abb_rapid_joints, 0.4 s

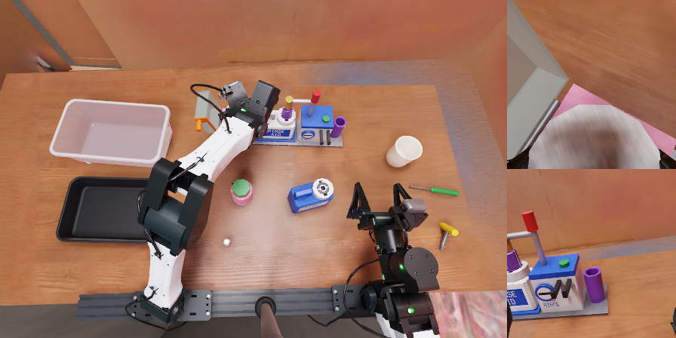R joints 7 1 2 -3 5 10, 241 -243 194, 100 1 -3, 0 -99 -16, 93. L joints -28 126 97 -32 -35 -44, 503 88 98, 62 31 -72, 43 -90 -2, 60. Camera 68 36 801, 35 0 -94, -3 -100 -1
T_ROB_R: MoveAbsJ [6.5,0.5,2.2,-3.2,5.2,10.0], vmax, fine, tool0;
T_ROB_R: g_MoveTo 93.4;
T_ROB_L: MoveAbsJ [-28.1,126.1,96.8,-32.1,-34.9,-44.3], vmax, fine, tool0;
T_ROB_L: g_MoveTo 59.5;

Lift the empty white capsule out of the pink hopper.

T_ROB_L: MoveAbsJ [-30.2,117.5,101.2,-44.9,-35.9,-47.2], vmax, fine, tool0;
T_ROB_L: g_MoveTo 18.9;
